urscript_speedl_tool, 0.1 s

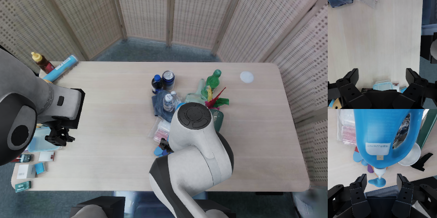R 58 673 77, -2 99 -12, 96 -1 -27, 55. L -267 531 148, 1 100 0, -6 0 -100, 85. Camera 839, 1 94 35, 100 -1 0

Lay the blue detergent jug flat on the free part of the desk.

speedl(in_tool([0.004, -0.002, -0.002, 0.00, 0.00, 0.00]), a=5) # right
rq_move(91) # right
speedl(in_tool([0.000, 0.000, 0.000, 0.00, 0.00, 0.00]), a=5) # left
rq_move(0) # left
